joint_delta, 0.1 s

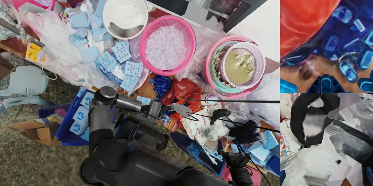R joints 25 -16 -49 -107 95 -73 17, 236 -427 153, 76 27 -60, 35 -94 2, 101. L joints -42 39 -78 -110 -147 -65 -119, 238 51 17, 15 -21 -97, -83 -56 0, 11. Camera 228 191 993, 6 3 -100, 43 -90 0

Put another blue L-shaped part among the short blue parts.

L500500500504505505504512
